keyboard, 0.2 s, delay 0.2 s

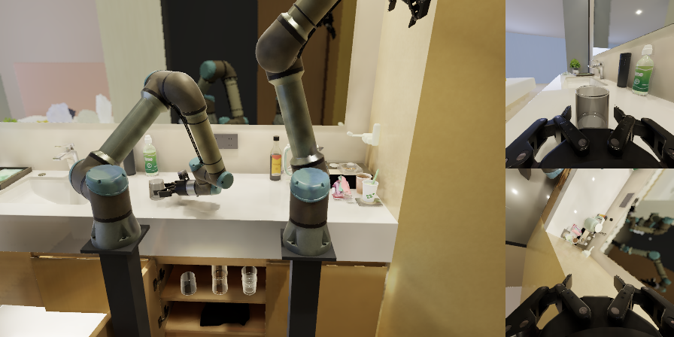R 478 -98 1136, 15 71 69, -52 -54 66, 88. L -456 638 1433, -94 17 31, 31 0 95, 88. Camera 1156, 0 35 94, 100 0 0

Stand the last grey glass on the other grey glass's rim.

L> a4 f1 w2
